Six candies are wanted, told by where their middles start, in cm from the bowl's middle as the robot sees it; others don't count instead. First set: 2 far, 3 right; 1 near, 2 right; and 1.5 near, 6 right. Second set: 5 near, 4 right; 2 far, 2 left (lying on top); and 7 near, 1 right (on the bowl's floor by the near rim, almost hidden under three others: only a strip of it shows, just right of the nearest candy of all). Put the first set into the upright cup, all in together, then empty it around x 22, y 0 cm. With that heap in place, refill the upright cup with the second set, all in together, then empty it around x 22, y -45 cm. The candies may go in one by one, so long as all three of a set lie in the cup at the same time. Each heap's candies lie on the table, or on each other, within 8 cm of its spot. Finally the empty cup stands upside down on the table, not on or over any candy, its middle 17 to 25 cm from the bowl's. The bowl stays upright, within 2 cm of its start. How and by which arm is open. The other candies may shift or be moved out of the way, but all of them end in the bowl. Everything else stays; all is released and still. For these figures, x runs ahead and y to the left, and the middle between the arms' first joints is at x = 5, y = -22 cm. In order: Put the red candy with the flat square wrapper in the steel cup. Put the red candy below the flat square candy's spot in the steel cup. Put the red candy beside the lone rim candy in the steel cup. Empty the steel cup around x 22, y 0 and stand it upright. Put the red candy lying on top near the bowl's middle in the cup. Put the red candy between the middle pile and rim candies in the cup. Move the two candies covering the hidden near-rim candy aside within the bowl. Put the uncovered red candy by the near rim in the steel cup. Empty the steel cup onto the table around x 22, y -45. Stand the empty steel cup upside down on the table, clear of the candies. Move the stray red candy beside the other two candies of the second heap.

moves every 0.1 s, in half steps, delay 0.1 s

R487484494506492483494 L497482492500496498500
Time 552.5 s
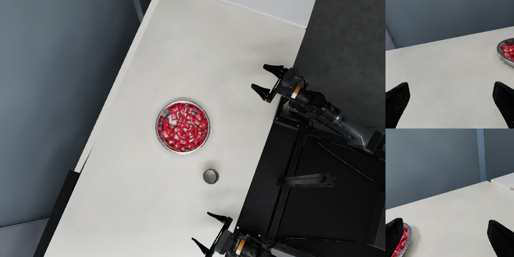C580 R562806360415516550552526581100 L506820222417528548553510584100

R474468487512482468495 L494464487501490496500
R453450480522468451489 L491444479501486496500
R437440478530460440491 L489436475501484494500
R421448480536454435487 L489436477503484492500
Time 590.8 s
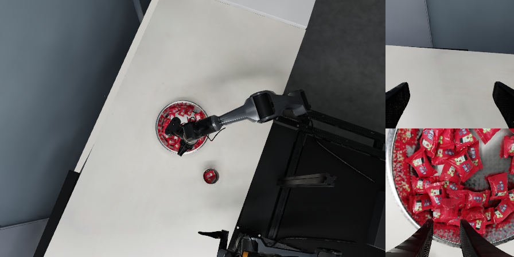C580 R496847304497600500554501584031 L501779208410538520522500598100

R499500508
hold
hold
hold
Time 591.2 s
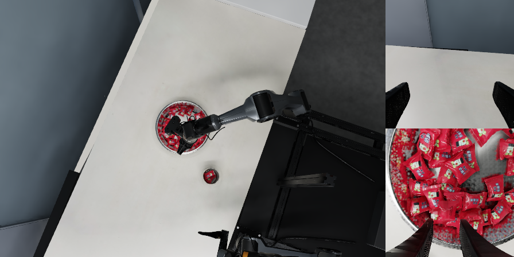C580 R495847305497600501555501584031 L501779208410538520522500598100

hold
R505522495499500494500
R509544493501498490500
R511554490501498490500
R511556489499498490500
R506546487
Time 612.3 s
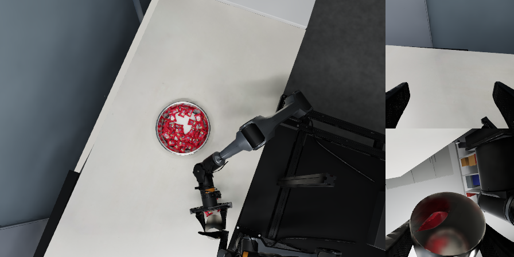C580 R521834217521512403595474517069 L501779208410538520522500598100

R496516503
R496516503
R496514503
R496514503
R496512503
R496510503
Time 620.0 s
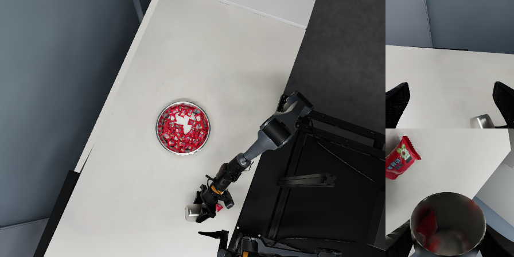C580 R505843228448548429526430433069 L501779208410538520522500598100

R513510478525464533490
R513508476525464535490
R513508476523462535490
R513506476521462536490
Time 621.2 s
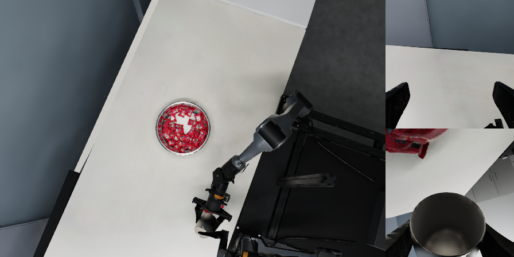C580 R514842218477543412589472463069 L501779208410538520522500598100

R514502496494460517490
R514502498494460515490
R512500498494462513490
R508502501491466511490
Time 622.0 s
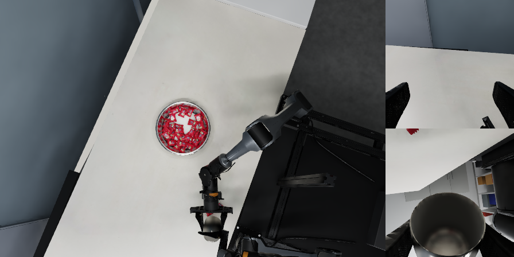C580 R519838215509530405598482503069 L501779208410538520522500598100

R499496508486480500490
R499496508486480500490
R495502509492488499490
R493508507
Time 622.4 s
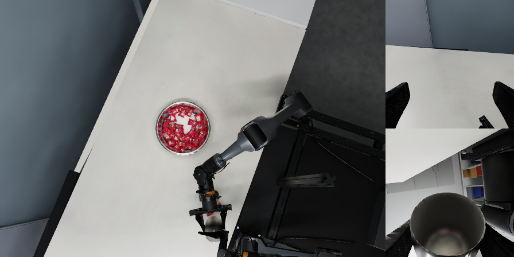C580 R521835215522520405597483519069 L501779208410538520522500598100

R489512508
R489514506
R487514506
R487514506
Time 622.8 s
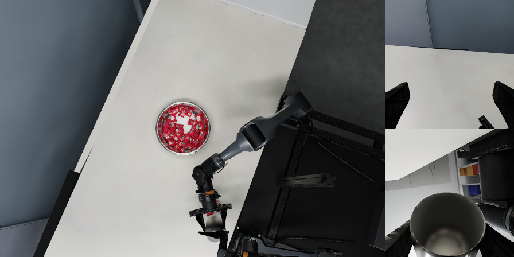C580 R521835215523520405597483520069 L501779208410538520522500598100

R489512506
R492508503
R494504501
hold
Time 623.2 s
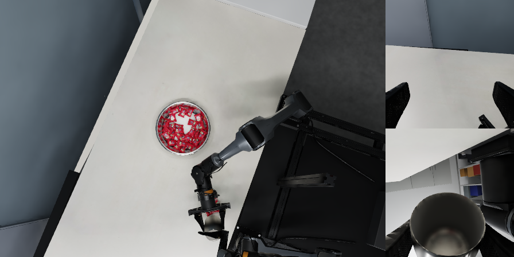C580 R520837216523520405597483519069 L501779208410538520522500598100

hold
hold
hold
R498484500497510480490
R498466500495518462490
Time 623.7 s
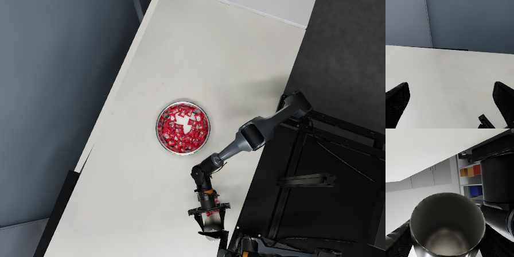C580 R520837216522520405597482519069 L501779208410538520522500598100

R497452504494528438490
R495438509492534422490
R492448517491538414490
R491464525492538410490
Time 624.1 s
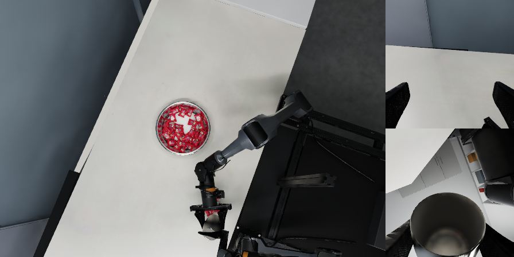C580 R520832217513514402587452505069 L501779208410538520522500598100

R490484534494540410490
R489494540494540408490
R486496544492540410490
R484496547488542411490
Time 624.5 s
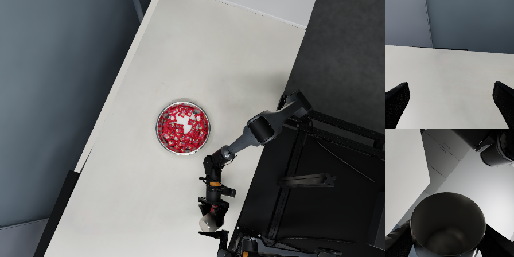C580 R519831224494511401547412488069 L501779208410538520522500598100

R482496549486542411490
R484498548482544412490
R482500551481544414490
R485502552479546414490
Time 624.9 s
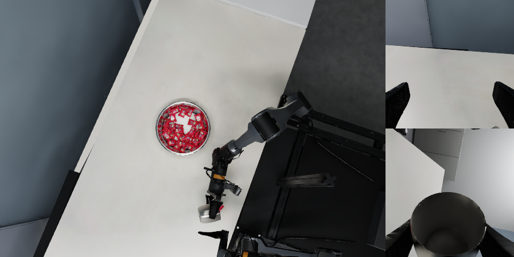C580 R517832230477512404503401487069 L501779208410538520522500598100

R485502554475546417490
R487504556473546417490
R487508558469548419490
R489512558467548422490
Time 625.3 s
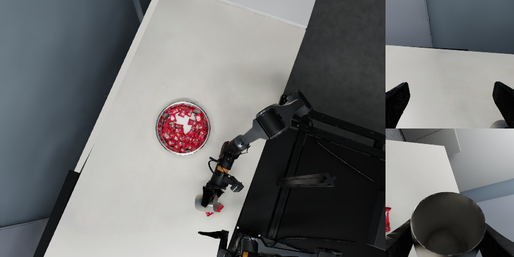C580 R514834240458518411456410504069 L501779208410538520522500598100

R488514562466550424490
R489518566464552424490
R491522568460554429490
R491526572459556431490
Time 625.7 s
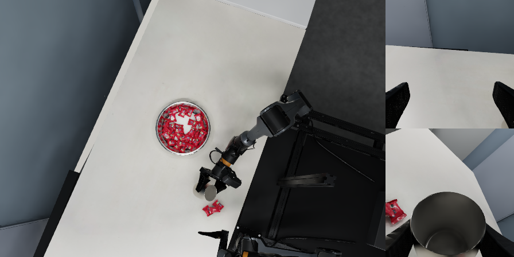C580 R511837251441526423428440535069 L501779208410538520522500598100

R490528574457558435490
R490530576455560437490
R491526568459554447490
R494524559464546456490
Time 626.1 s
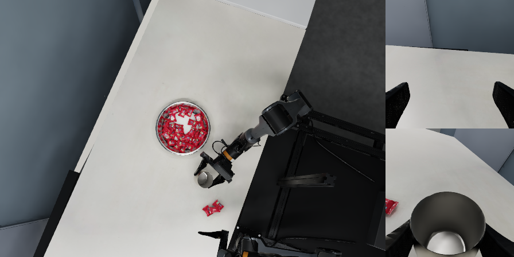C580 R508844265427536442434483573069 L501779208410538520522500598100

R497526539474532473490
R501532522484520484490
R503538510491510495490
R504540503
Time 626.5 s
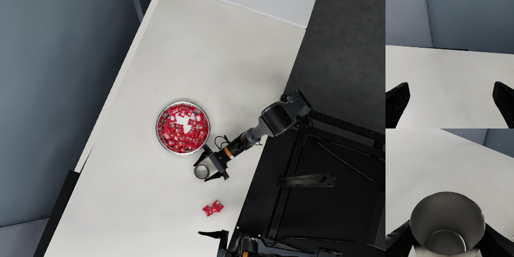C580 R507850271424540450445499583069 L501779208410538520522500598100

R506522497
R505506495
R507506495500498500531
R507506495500498500531
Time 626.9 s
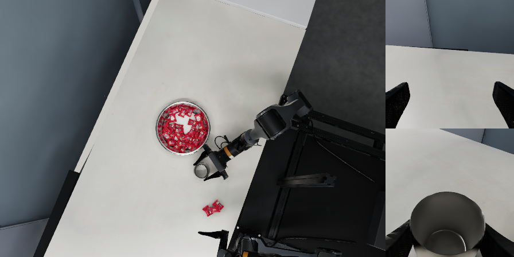C580 R507852271423539450445500584078 L501779208410538520522500598100

R507506495500498500521
R507504495
R506502497
R504498497
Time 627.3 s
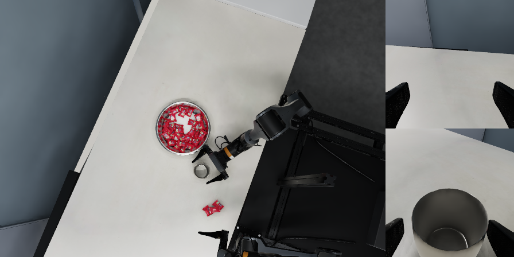C580 R507852271423539449445500584099 L501779208410538520522500598100

hold
hold
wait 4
R500476500505500493500
R500452500510500487500
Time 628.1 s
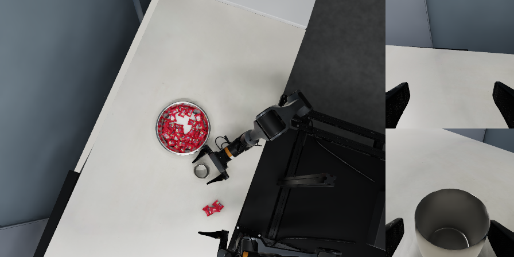C580 R508852270423539449445500583099 L501779208410538520522500598100

R497416508518502471500
R492392519525506462500
R471420558529520446500
R453458601534532435500
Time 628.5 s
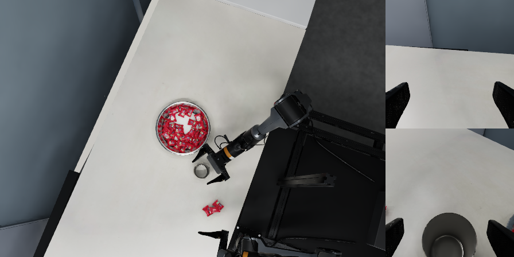C580 R506836272430557456447500585099 L501779208410538520522500598100

R443498635533542427475
R444514645532546423475
R446522642526546422465
R448534640522548418477
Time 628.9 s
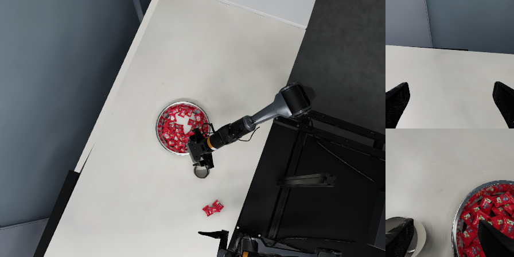C580 R496836289447583480466501594070 L501779208410538520522500598100

R456552629516542423471
R463566616513538430481
R477562586507528447485
R488550562505520459494
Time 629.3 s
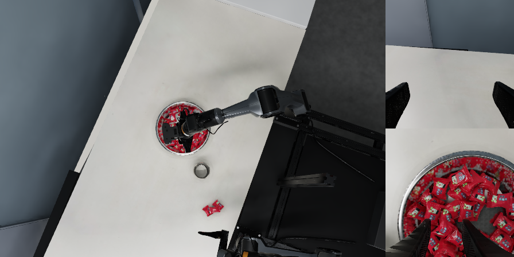C580 R485846311484599499491500600033 L501779208410538520522500598100

R499526534501512476500
R502506518500506488500
R505496509499504494500
R503494506
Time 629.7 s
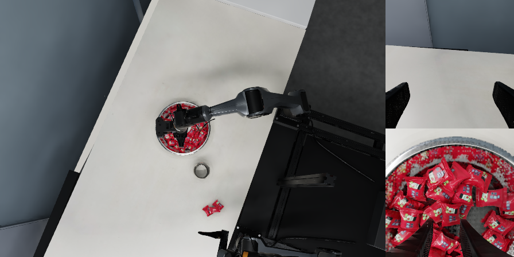C580 R484850315493600500494499600031 L501779208410538520522500598100

R503494506
R503494506
R505496505
R503498506
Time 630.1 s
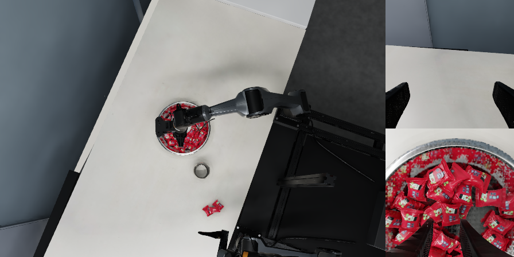C580 R484849315493600500495500600031 L501779208410538520522500598100

hold
hold
hold
hold
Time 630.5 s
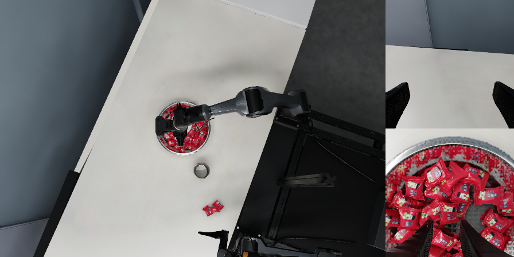C580 R484849315494600500496500600031 L501779208410538520522500598100

R500520502501498496500
R499538506501498492500
R501546506503496492500
R501546506503496492500
R501538504501496494500
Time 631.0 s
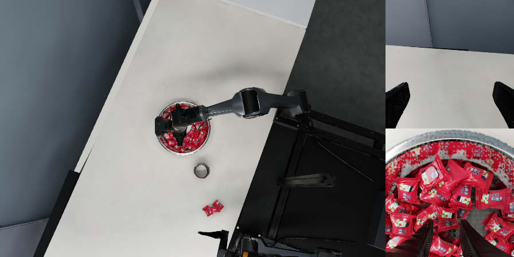C580 R485856316498600501496499600031 L501779208410538520522500598100

R498534502501496496500
R500522502
R502520502
R503520504
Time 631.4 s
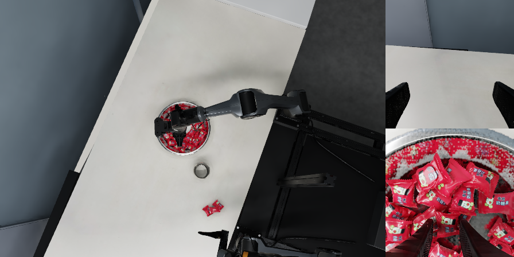C580 R484857316499600501496499600031 L501779208410538520522500598100

R503520504
R504520503
R504520503
R504518503
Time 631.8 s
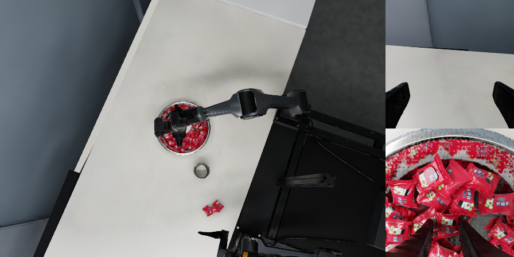C580 R484857316499600500495499600031 L501779208410538520522500598100

R504516501
R504516501
R504514501
R504514501
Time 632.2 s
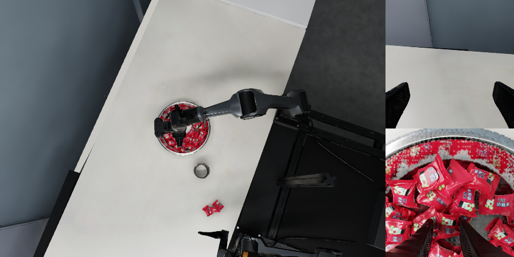C580 R484857316499600500494500600031 L501779208410538520522500598100

R504514503
R504514501
R504514501
R504514501
R504514501
R504514501
R504514501
R504514501
R504514501502500498495
R504514501502500498495
R504514503502500498493
R503514506502500498493
R503514506502500498493
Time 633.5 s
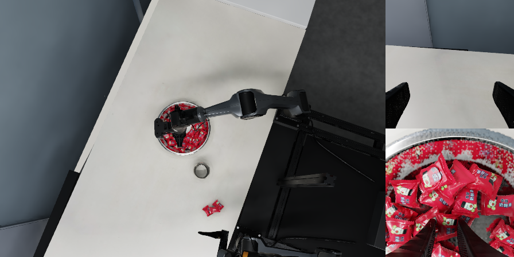C580 R484857315499600500494500600025 L501779208410538520522500598100

R505514505502500498493
R505514505502500498495
R505514505502500498495
R505514505502500498507
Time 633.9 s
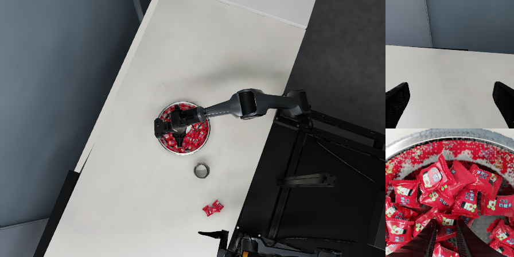C580 R484857315499600500494500600023 L501779208410538520522500598100

R505514505
R505514505
R505514505
R505514505
R505514505
R505514505
R505514505
R505514505
R505514505
R505514505
R505514505
R505514505
R505492505502502500500
R503470506501502504500
R505432505500502512500
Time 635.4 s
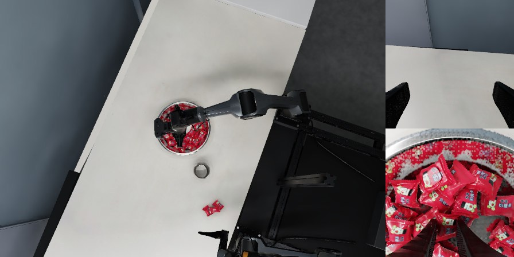C580 R484857315499600500494500600023 L501779208410538520522500598100

R504396503498502518500
R511372476497504523500
R514356450493506525500
R533382417492510519500
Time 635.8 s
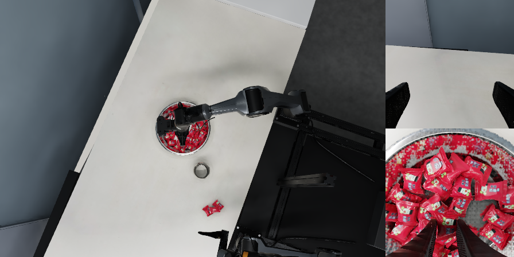C580 R487848315495600499495501600023 L501779208410538520522500598100

R550410391492510513500
R563432379491512507500
R565440378491512507500
R561440381491514507500
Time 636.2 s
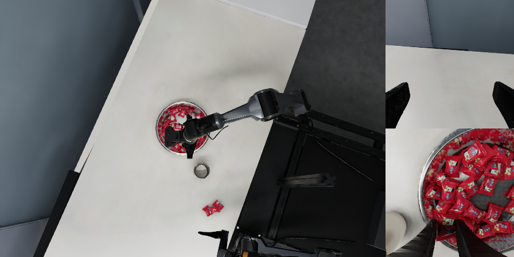C580 R495839299492600497500503600023 L501779208410538520522500598100

R561440381491514507500
R556458390493514505500
R555478400494512501500
R543490426498510498500
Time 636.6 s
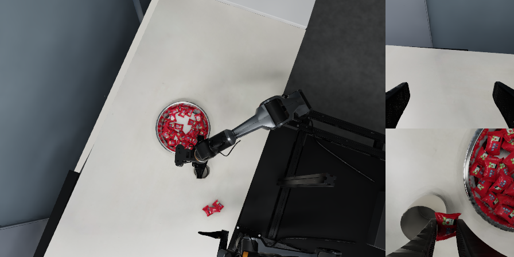C580 R505836280492600494507506600023 L501779208410538520522500598100

R531498447500508498500
R517492474
R504480487
R499472494499502506500
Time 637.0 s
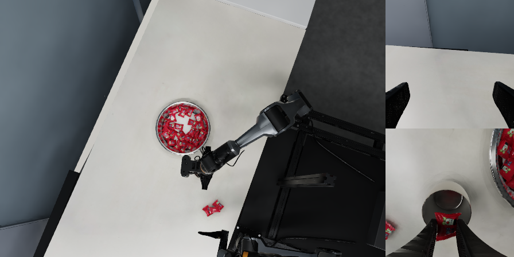C580 R510840272495600495510505599023 L501779208410538520522500598100

R497470494499500506500
R497470494499500506500
R497470496499500506500
R497472496
